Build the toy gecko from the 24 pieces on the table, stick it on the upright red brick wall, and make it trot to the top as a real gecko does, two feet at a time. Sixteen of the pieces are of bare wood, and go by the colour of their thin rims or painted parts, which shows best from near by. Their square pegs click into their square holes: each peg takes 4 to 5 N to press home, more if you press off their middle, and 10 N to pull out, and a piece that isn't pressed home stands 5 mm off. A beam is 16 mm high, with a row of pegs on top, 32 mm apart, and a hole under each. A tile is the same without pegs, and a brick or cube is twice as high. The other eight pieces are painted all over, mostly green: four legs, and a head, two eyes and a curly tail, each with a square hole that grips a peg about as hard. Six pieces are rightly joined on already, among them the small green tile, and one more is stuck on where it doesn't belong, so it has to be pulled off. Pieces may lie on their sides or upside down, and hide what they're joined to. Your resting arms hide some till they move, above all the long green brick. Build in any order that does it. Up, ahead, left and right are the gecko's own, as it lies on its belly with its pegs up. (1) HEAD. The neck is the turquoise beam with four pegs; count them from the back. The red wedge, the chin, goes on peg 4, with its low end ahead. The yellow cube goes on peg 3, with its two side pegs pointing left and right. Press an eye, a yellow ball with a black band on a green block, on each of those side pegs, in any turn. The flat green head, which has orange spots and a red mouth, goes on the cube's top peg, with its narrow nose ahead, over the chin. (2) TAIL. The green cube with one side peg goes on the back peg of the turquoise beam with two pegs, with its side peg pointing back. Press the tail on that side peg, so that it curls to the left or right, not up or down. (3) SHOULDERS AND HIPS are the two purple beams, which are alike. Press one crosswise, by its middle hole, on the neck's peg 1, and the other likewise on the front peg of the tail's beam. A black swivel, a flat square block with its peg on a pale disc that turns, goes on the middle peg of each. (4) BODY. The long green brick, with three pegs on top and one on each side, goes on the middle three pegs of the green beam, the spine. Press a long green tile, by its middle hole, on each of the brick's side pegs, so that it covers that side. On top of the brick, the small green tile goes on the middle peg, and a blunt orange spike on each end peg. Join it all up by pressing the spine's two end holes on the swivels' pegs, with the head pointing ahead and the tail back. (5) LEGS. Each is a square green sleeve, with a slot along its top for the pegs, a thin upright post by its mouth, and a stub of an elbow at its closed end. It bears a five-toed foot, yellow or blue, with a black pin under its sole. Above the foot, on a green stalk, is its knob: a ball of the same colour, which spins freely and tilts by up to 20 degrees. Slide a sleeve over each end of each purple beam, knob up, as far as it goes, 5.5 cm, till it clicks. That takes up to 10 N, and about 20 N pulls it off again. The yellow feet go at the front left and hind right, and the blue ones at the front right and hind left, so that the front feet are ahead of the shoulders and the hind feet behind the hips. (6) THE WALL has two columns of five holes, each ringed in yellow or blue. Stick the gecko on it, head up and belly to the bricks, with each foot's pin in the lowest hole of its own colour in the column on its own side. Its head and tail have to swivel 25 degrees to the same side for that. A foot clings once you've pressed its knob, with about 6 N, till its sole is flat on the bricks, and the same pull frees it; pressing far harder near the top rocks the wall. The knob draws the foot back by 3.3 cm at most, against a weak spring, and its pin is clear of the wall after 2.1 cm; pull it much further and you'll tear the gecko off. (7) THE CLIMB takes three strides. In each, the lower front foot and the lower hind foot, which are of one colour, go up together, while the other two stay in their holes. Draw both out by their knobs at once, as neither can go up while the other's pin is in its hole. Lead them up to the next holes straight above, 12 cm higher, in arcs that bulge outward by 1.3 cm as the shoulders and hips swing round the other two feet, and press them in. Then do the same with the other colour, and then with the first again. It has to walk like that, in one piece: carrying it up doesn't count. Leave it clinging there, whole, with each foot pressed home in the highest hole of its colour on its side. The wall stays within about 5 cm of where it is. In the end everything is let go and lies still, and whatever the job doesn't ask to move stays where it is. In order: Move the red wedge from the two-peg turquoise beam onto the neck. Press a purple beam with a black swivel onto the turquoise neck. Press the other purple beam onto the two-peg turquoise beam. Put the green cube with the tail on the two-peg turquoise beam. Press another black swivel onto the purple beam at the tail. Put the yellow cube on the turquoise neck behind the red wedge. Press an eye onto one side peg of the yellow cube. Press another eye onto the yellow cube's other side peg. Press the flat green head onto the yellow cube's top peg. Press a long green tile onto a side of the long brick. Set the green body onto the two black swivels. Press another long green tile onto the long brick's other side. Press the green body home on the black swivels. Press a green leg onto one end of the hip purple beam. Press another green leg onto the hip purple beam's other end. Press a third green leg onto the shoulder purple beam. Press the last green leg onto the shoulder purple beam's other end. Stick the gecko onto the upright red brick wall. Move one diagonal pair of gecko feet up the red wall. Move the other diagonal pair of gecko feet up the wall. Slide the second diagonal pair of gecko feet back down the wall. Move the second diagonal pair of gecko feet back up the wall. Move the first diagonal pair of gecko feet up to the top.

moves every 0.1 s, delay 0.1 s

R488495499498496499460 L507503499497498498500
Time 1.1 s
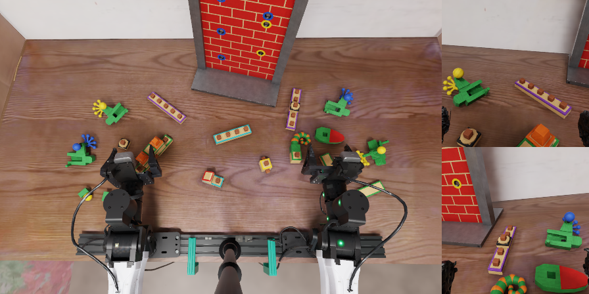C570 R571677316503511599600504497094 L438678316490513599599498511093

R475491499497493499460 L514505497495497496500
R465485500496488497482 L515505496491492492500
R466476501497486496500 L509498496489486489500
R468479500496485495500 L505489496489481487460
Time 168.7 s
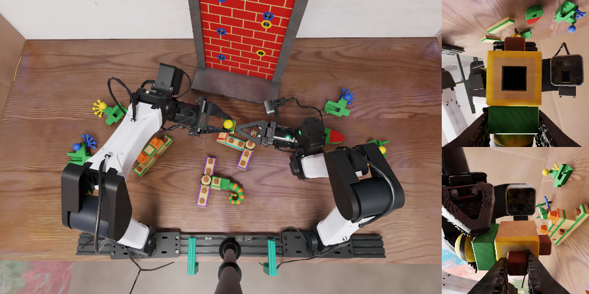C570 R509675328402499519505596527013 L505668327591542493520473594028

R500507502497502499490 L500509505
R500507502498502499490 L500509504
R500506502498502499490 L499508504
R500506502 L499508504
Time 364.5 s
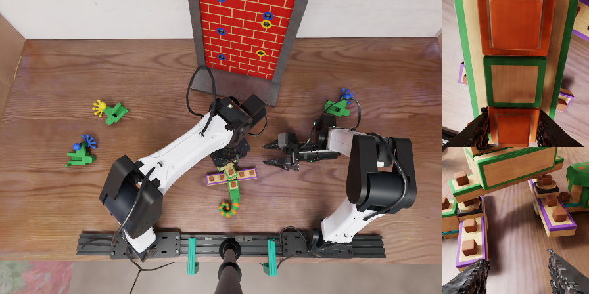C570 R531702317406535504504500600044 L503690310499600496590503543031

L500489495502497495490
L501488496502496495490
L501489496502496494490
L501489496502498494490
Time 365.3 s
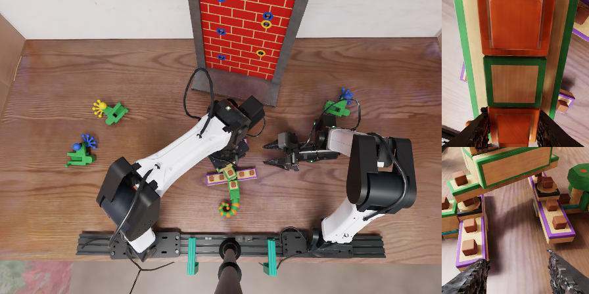C570 R531702317406535504504500600044 L502691309499600496588502548031

L502489497502500495490
L502489498502500495490
L502489498502500495490
L502489497502500495490
L502489497502501495490
L502489497502501495490
L502489497502501495490
L502489497502501495490
L502489497502501495490
L503490498502500495490
L503493499501500496490
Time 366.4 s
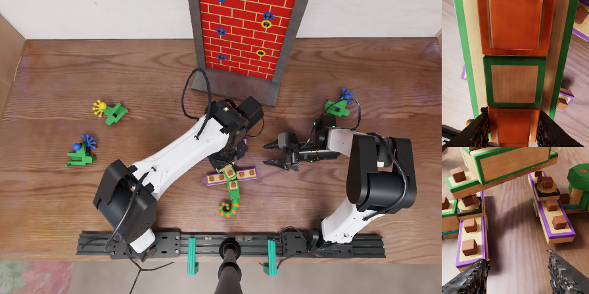C570 R531702317406535504504500600044 L502689309502600499588499548031

L502497499
L502499499
L502500499
L504503501
L505505502
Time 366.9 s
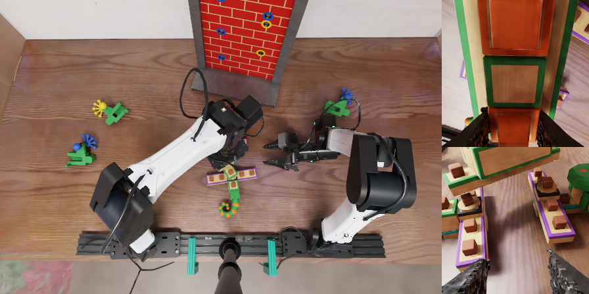C570 R531702317406535504504500600044 L502688309503600499588498548031

L504506502
L503507500497500500490
L502509499497500501490
L502510499496500501490
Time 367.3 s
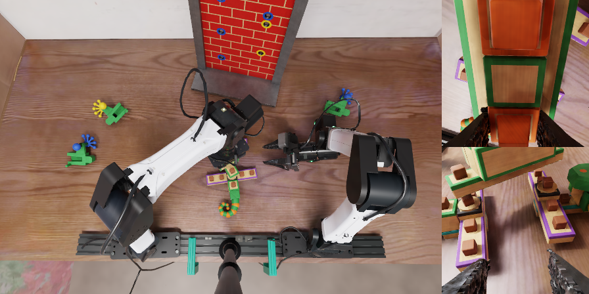C570 R531702317406535504504500600044 L503688310504600500588496548031

L501511499496500502490
L501513499496500502490
L501514500496500503490
L501514499496500503490
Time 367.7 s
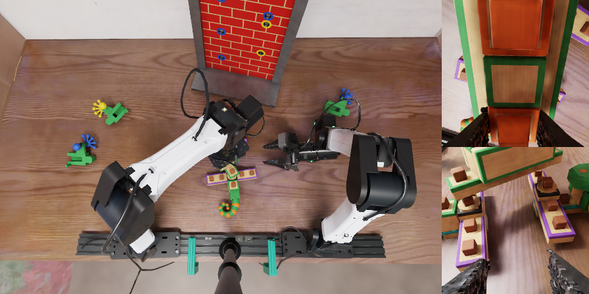C570 R531702317406535504504500600044 L503689310504600499588497548031

L501514499496500503490
L501511499496500502490
L501510499497500501490
L502509499497500501490
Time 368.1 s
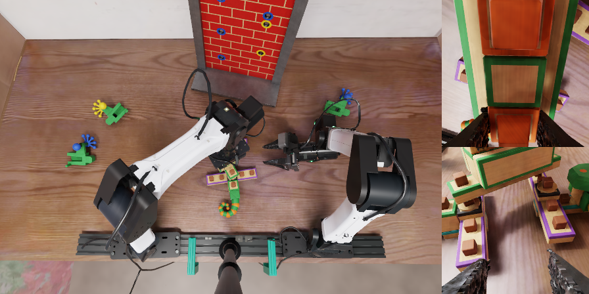C570 R531702317406535504504500600044 L503690309502600498588499548031

L501509499497500501490
L501508499497500501490
L501508499497500501490
L501508499497500501490
L501508499497500501490
L501508500497500501490
L501507500
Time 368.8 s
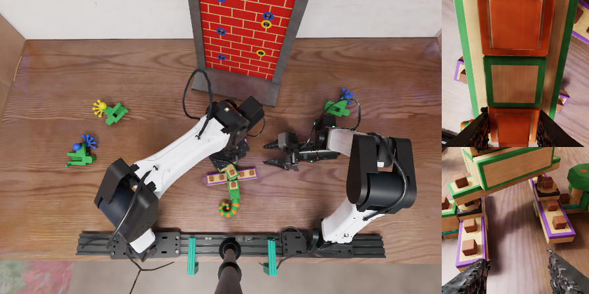C570 R531702317406535504504500600044 L503691309502600497588500548031

L501504500
L501502500
hold
L501502500
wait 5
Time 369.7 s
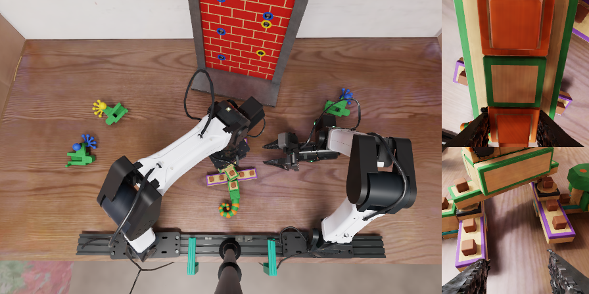C570 R531702317406535504504500600044 L503692309501600496588501548031

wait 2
L501501500501500500490
L501502499502500499490
L498508499501500501490
L494513499500500503490
L491515498500500505490
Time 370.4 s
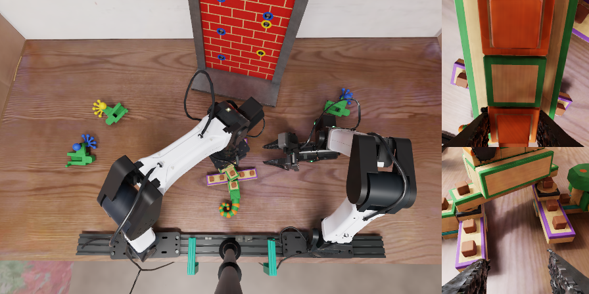C570 R531702317406535504504500600044 L503693309502600496588500548031

L489519497499500507490
L489519497499500507490
L489519497499500507490
L490519497499500507490
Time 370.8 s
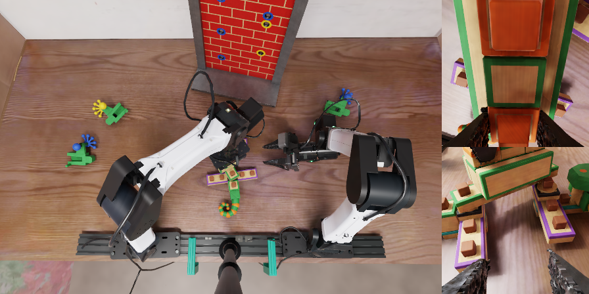C570 R531702317406535504504500600044 L503693309502600496588500548031

L492514497499500505490
L495509498500500503490
L497504498500500502490
L500499498501500500490
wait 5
L499495499
L499490499
L499485500
L500480501
L501476502
L506471507504500497490
L506473505504503496490
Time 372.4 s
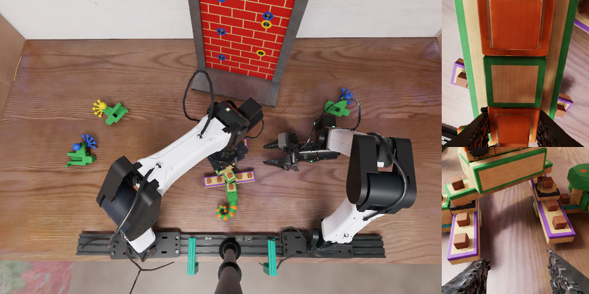C570 R531702317406535504504500600044 L502691308500600494587503548031

L503476502504506496490
L502480500504513496490
L502480499504519496490
L501482498505523496490
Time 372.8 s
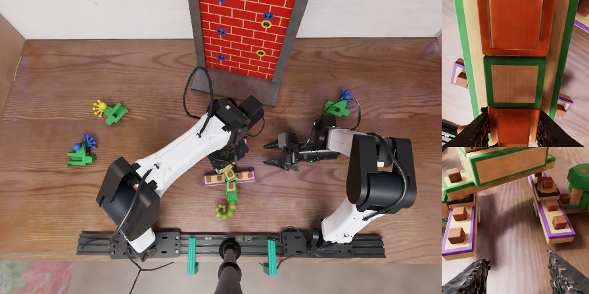C570 R531702317406535504504500600044 L502690308500600494590503544031

L501484497505525496490
L500488496504525496490
L497492494503525498490
L498493496503518498490
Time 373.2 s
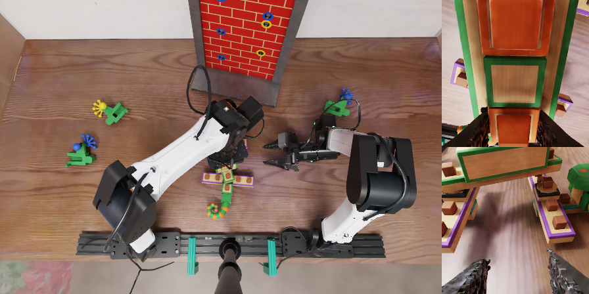C570 R531702317406535504504500600044 L501689307500600494597501525031

L500493497504515497490
L500494498504513497490
L500493498504510498490
L500492498503508498490
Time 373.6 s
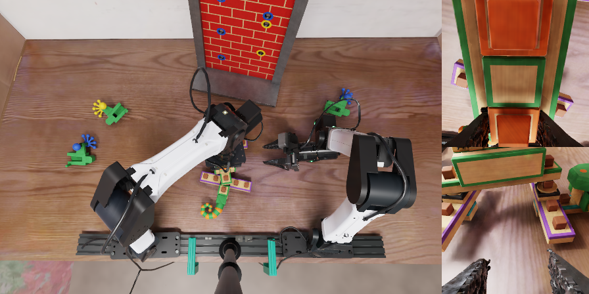C570 R531702317406535504504500600044 L501690306500600495599500512031

L501491499503506498490
L502490499502505497490
L502490499502504498490
L502490499502503498490
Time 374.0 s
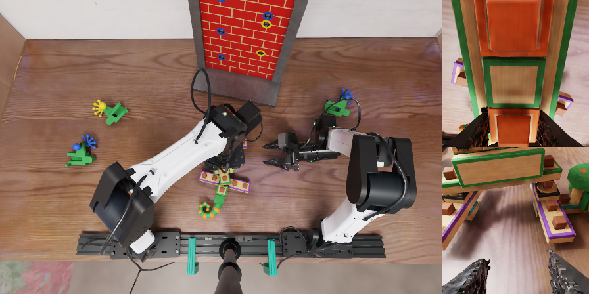C570 R531702317406535504504500600044 L500691306500600495600501509031

L502490499502503498490
L502490499502503498490
L502490499502503498490
L502490499502503497490
L502490499502503498490
L502491499502503498490
L502491499502502498490
L501491500502502498490
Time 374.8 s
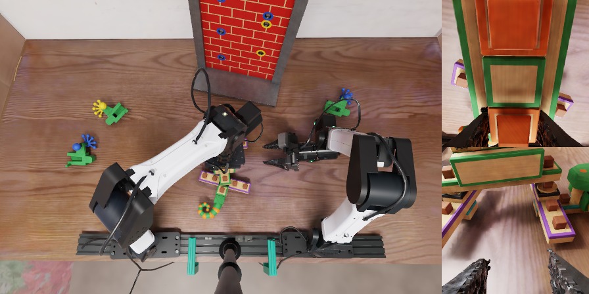C570 R531702317406535504504500600044 L500690306500600496600500508031

L501491500502502498490
L501491500502502498490
L501491500502502498490
L501491500502501498490
L501492500
L501494500
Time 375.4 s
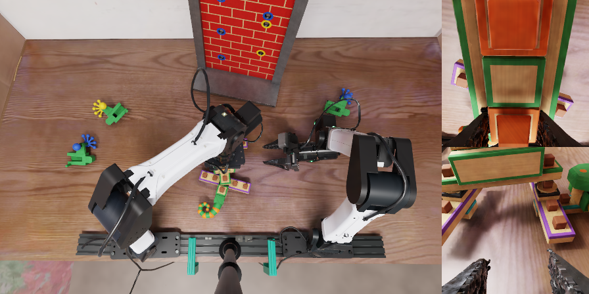C570 R531702317406535504504500600044 L501690306501600496600500507031

L501494500
L501494500
L501494500
L501494500
L501494500
L501494500
L501496500
L501497501
